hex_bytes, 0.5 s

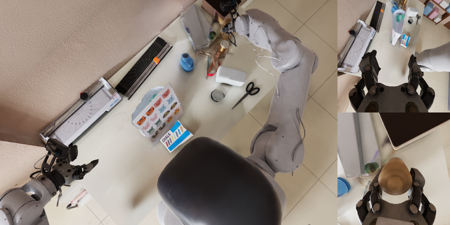R 298 1165 670, -14 90 42, 95 0 32, 69. L -280 895 38, 52 61 60, 85 -29 -44, 79. Camera 1236, 0 98 21, 100 0 0

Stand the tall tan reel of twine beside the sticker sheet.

89B7FD6A48038028029FD80080080080080080055D
